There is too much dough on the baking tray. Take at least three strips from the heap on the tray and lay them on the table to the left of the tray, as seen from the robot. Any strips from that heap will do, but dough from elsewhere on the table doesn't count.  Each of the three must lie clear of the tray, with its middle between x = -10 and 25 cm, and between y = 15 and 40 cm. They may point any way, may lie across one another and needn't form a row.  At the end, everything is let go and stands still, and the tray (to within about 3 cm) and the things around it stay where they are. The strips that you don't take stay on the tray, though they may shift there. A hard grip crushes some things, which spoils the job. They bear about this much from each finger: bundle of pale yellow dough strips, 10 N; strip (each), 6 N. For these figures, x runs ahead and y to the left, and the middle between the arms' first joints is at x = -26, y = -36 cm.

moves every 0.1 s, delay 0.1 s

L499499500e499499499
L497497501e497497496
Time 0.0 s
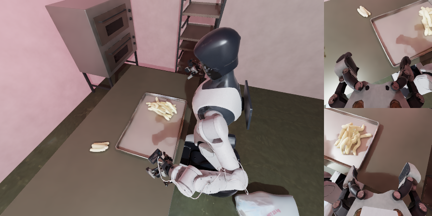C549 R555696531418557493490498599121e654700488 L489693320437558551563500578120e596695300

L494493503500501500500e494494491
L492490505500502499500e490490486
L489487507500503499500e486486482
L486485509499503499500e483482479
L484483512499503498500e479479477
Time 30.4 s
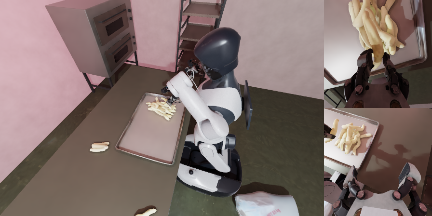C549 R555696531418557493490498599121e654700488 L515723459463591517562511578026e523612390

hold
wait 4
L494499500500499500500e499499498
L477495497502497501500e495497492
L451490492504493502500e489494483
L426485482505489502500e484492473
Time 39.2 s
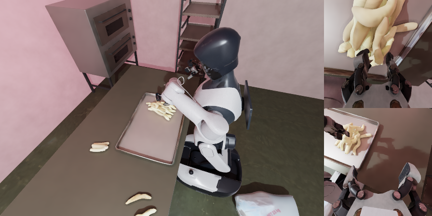C549 R555696531418557493490498599121e654700488 L507734470473596511486485598044e516631394

hold
L500501501500498500495
L499502501500497500495
L499504501500497500500
L498504500500497500500
L499504500
L498504501500497501500
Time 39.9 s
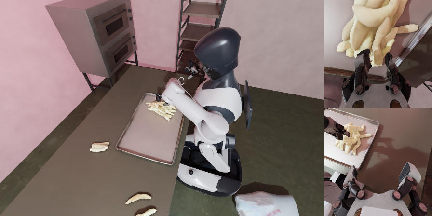C549 R555696531418557493490498599121e654700488 L506735470473596509482485597039e516633395

L498504501500496501500
L499504501500497500500e498509500
L498504500500497500500e497509499
L499504501
L499503501
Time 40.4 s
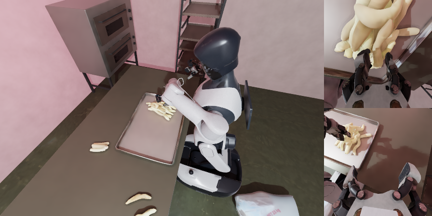C549 R555696531418557493490498599121e654700488 L505737470472596508477486596039e516635396

L499504501
L499505501
L499505501
L498504501
L498504500
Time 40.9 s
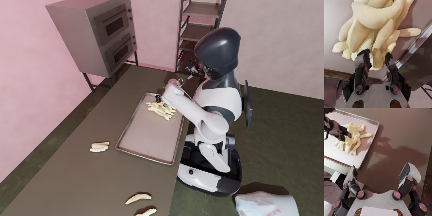C549 R555696531418557493490498599121e654700488 L505739470473596508476485596039e516637396

L498504500
L499505501
L498505501
L499504500
L499502500
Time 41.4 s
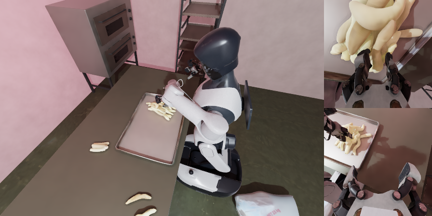C549 R555696531418557493490498599121e654700488 L505741470473596508476485596039e516638397

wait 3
L500499500
L500498500
L500498500500499500495
L500499500500499500495
L500499501501500500495
L500499501501500500495
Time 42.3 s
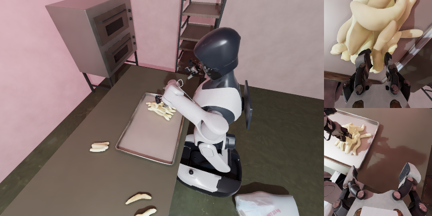C549 R555696531418557493490498599121e654700488 L504741470472596508476485596035e516638397

L500499500500500500495
L500499500500500500495
L500499500500500500495
L500500500500500500495
L500500500500500500495
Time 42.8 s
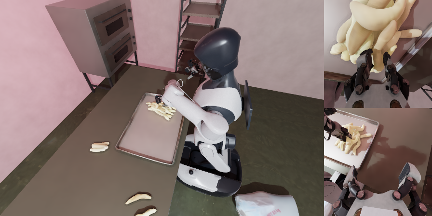C549 R555696531418557493490498599121e654700488 L504740470472596508476485596028e516638396

L500500500500500500495
L500500500500500500495
L500495500500500500508
L500490500
L499479500
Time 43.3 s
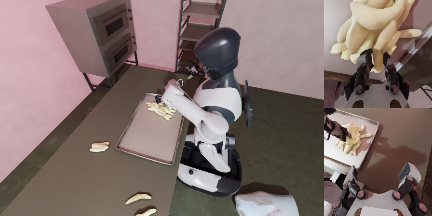C549 R555696531418557493490498599121e654700488 L505739470473596508476485596027e516637396

L499471500
L499457501
L499448501
L498465502
L498487502
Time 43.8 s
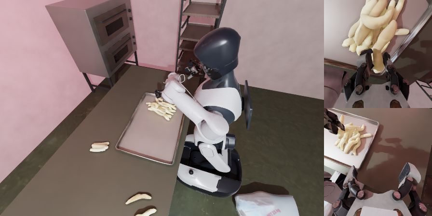C549 R555696531418557493490498599121e654700488 L504722470473596508475485596027e516627393

hold
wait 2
L495501498500500501500e499499499
L479501494501498503500e496498495
L453501488503495506500e492496488
L428500479505492509500e488493481
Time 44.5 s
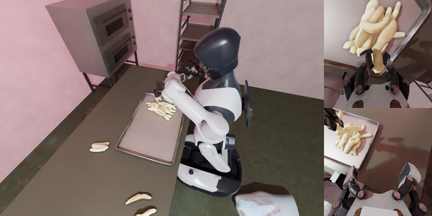C549 R555696531418557493490498599121e654700488 L499721469470595509475483595027e515625391

L411500467506491511500e485492475
L398498454505491513500e484490469
L390496438504492513500e483490464
L388494422503494513500e483489458
L393495403501496512500e485489453
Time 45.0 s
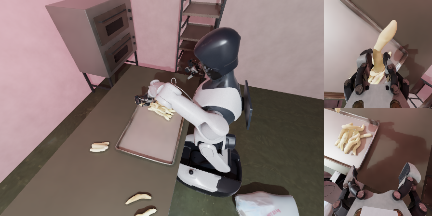C549 R555696531418557493490498599121e654700488 L452719448450586513469468589027e509621377

L406499387498499510500e488490450
L423504373495500506500e490492448
L445511362493502501500e494494446
L469518356491503496500e497495446
L495526352489503491500e501498446
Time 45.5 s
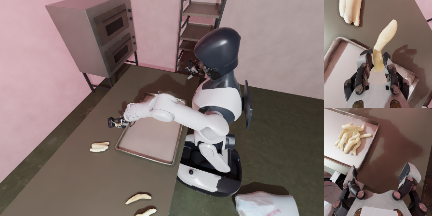C549 R555696531418557493490498599121e654700488 L414721390442581511475470592027e504617352

L520532356489503487500e504500448
L541535364491503483500e507502452
L558535377492503480500e509503456
L567531392493502479500e510504461
L570526411495502480500e510504468
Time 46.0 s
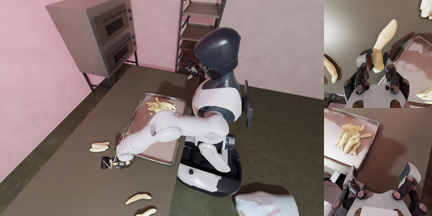C549 R555696531418557493490498599121e654700488 L432738324467595501478492597027e506618328

L564520431497501483500e509504474
L551514451498500487500e507503481
L531508472499500492500e504502489
L512503490500500497500e502501496
L503500498
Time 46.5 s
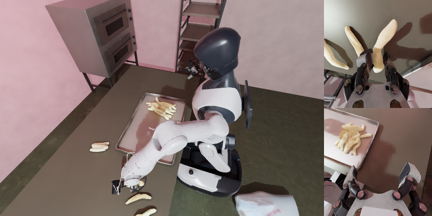C549 R555696531418557493490498599121e654700488 L457746298490599497479501598027e510619317

hold
hold
hold
L500508499e498506497
L500523500e495518493
L501527500e495521492
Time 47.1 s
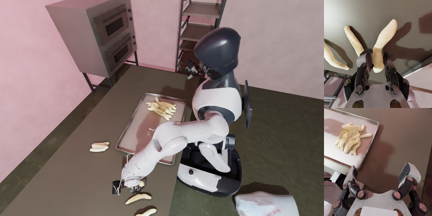C549 R555696531418557493490498599121e654700488 L457748298490599497479501598027e510620317

L501516500e497512495
L499504499
hold
hold
hold
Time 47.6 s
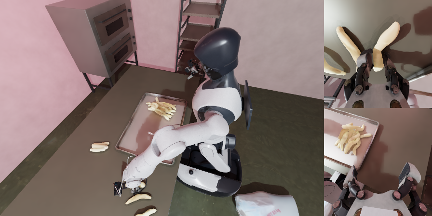C549 R555696531418557493490498599121e654700488 L458753298491600498479500598027e509625315

L499500500500501500517
L500500500500500500517
L500493501500500500512
L501485501
L500473500
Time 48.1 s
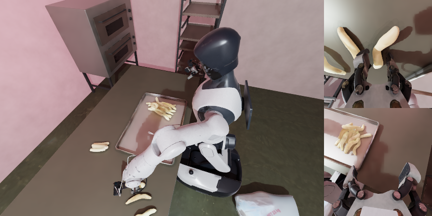C549 R555696531418557493490498599121e654700488 L458752298490600498479500598044e509623315

L500465499
L499456499500500500533
L499451499500500500533
L498456499500500501540
L499463500500500501539
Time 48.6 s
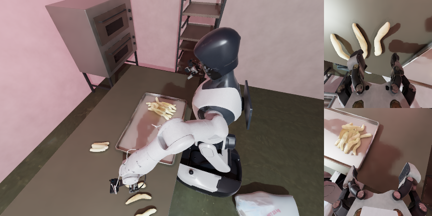C549 R555696531418557493490498599121e654700488 L458733298491600498479500598077e516612316

L501475500500500500537
L500483500500500500521
L501492500500500500508
L501497500
hold
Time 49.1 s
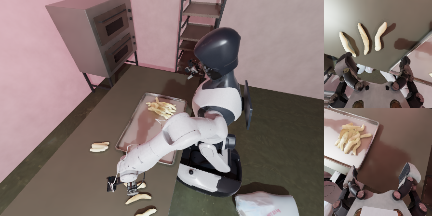C549 R555696531418557493490498599121e654700488 L458723298490600498479500598119e520606316

hold
hold
hold
hold
hold
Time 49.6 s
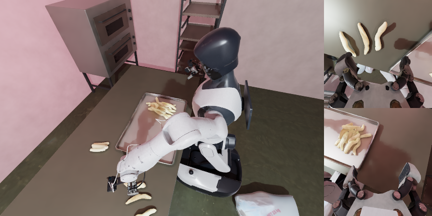C549 R555696531418557493490498599121e654700488 L458723298490600498479500598119e520605317

hold
hold
hold
hold
hold
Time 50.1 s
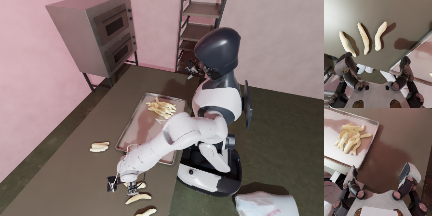C549 R555696531418557493490498599121e654700488 L458723298490600498479500598119e520605317

hold
hold
hold
hold
hold
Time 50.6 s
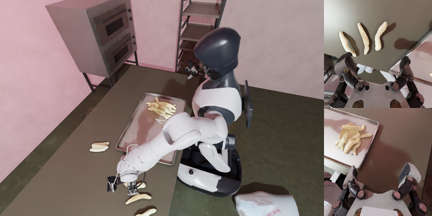C549 R555696531418557493490498599121e654700488 L458723298490600498479500598119e520605317

done
